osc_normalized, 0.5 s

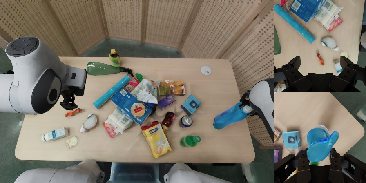R 308 -482 291, 0 0 -100, -73 -69 0, 34. L 330 252 324, 0 0 -100, -100 0 0, 85. Camera 119 -13 920, 37 2 -93, 4 -100 0

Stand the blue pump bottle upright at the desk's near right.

[-0.335, -0.039, -0.073, 0.002, -0.001, -0.135, 1.00, 0.000, 0.000, 0.000, 0.000, 0.000, 0.000, -1.00]
